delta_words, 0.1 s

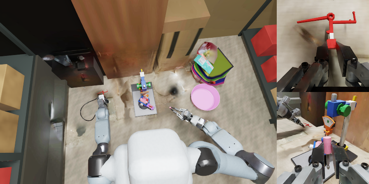R 227 1209 302, -82 21 53, 52 -12 85, 11. L -337 1444 471, -17 70 69, 97 0 23, 13. Camera 1493, -1 94 34, 100 1 0

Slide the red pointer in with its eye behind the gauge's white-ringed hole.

R left 35 up 5 away 7 tipaway 3 ccw 2 tipright 3 close 11 L right 10 up 24 near 3 tipaway 2 cw 2 tipleft 3 close 13
